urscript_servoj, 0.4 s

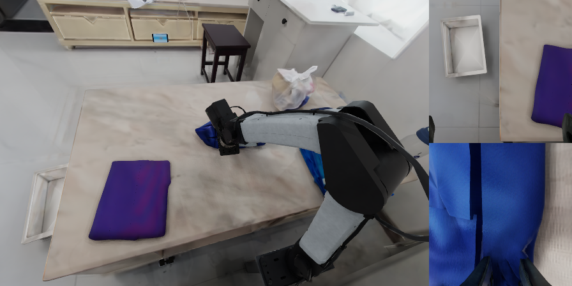R joints 20 109 65 -23 23 112, 410 -209 480, 47 -24 -85, -87 5 -50, 22. L joints 14 77 98 -84 7 11, 275 336 756, 48 0 -88, 2 -100 1, 98. Camera 55 -1 1011, 54 -24 -80, -25 -96 12
servoj([0.3541, 1.8967, 1.1355, -0.4074, 0.3979, 1.9566]) # right
rq_move(199) # right
servoj([0.2374, 1.3425, 1.7145, -1.4605, 0.1160, 0.1851]) # left
rq_move(0) # left

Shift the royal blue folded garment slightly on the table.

servoj([0.3782, 1.8385, 1.0640, -0.3851, 0.3409, 1.9497]) # right
rq_move(255) # right
